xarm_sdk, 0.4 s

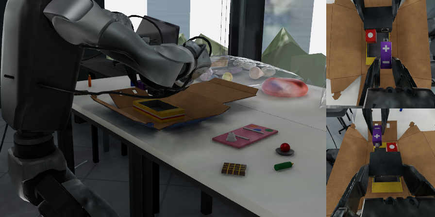R 275 -34 76, 2 82 -57, 100 -3 -1, 56. L 263 59 83, 2 -56 -83, -100 4 -5, 20. Camera -313 -909 326, 54 80 -27, 83 -56 0
right.set_servo_cartesian([275.1, -33.5, 75.6, -179.0, -55.6, 87.4])
right.set_gripper_position(555)
left.set_servo_cartesian([262.6, 58.8, 82.5, -176.3, -34.0, -94.5])
left.set_gripper_position(196)

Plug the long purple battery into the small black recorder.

right.set_servo_cartesian([274.8, -33.5, 75.5, -178.8, -55.6, 87.2])
right.set_gripper_position(447)
left.set_servo_cartesian([262.0, 48.8, 80.6, -179.6, -34.9, -91.5])
left.set_gripper_position(82)
